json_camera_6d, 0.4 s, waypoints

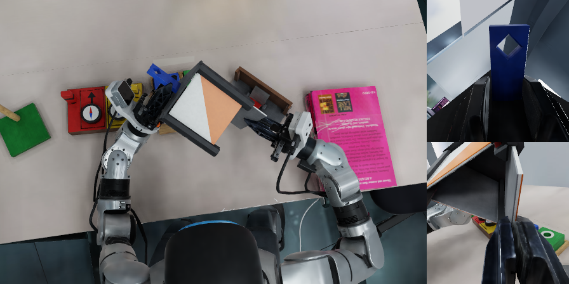R 69 -43 779, -89 -47 0, 43 -81 40, 3. L -79 -106 725, 55 -59 -59, -17 61 -78, 26. Camera 921, 0 -23 -97
{"right": {"position": [0.069, -0.043, 0.779], "rotation": [0.186, -0.351, -0.918, 0.426, -0.813, 0.398], "gripper": 0.003}, "left": {"position": [-0.079, -0.106, 0.725], "rotation": [-0.815, -0.529, -0.234, -0.171, 0.607, -0.776], "gripper": 0.026}}

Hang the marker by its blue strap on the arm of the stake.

{"right": {"position": [0.060, -0.050, 0.775], "rotation": [0.197, -0.344, -0.918, 0.426, -0.814, 0.396], "gripper": 0.000}, "left": {"position": [-0.079, -0.106, 0.725], "rotation": [-0.814, -0.531, -0.235, -0.172, 0.606, -0.777], "gripper": 0.012}}
